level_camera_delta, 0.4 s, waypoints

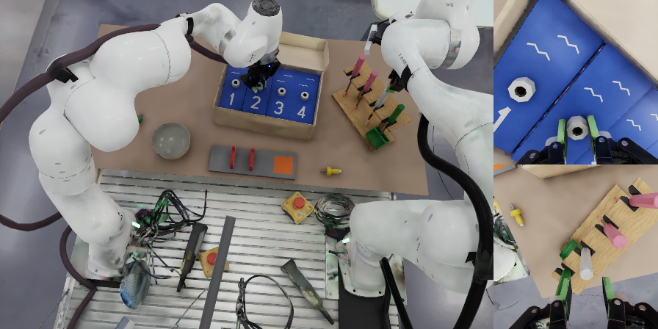R 420 894 607, -1 100 0, 28 0 96, 41. L 56 1044 693, 0 100 -1, 83 1 55, 25. Camera 1162, 1 93 37, 100 -1 0

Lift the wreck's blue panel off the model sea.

R500500500500500500499 L499434500500500500475
